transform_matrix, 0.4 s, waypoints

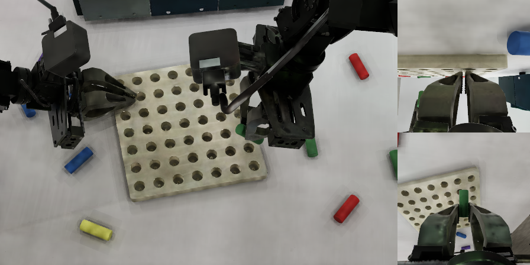R 290 -57 84, -13 29 -95, -99 -5 12, 12. L 361 106 27, 17 -82 -55, 98 20 0, 2. Camera -1 5 702, 42 0 -91, 0 -100 0
right matrix: 0.011 -0.992 -0.127 0.290 -0.956 -0.048 0.289 -0.057 -0.293 0.118 -0.949 0.084; gripper: 0.012
left matrix: -0.110 0.980 0.167 0.361 0.539 0.200 -0.818 0.106 -0.835 0.000 -0.550 0.027; gripper: 0.002

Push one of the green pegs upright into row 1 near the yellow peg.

right matrix: 0.008 -0.990 -0.144 0.271 -0.877 -0.076 0.475 -0.015 -0.481 0.123 -0.868 0.088; gripper: 0.000
left matrix: -0.126 0.981 0.148 0.353 0.564 0.194 -0.803 0.105 -0.816 -0.018 -0.578 0.016
